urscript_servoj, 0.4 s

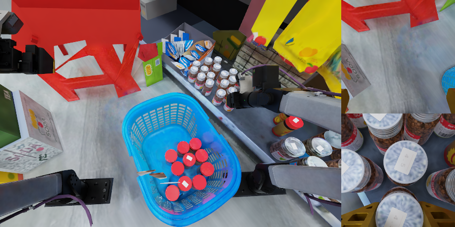R joints 1 79 38 -15 -2 -3, 328 -299 194, 56 5 -82, 8 -100 -1, 34. L joints 12 77 98 -83 6 11, 277 351 435, 47 0 -88, -2 -100 -1, 93. Camera -13 8 694, 49 -4 -87, -4 -100 2
servoj([0.0103, 1.3754, 0.6708, -0.2687, -0.0400, -0.0462]) # right
rq_move(162) # right
servoj([0.2026, 1.3449, 1.7102, -1.4510, 0.0967, 0.1974]) # left
rq_move(0) # left

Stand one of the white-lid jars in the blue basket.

servoj([0.0098, 1.2717, 0.7166, -0.4243, -0.0368, -0.0491]) # right
rq_move(255) # right
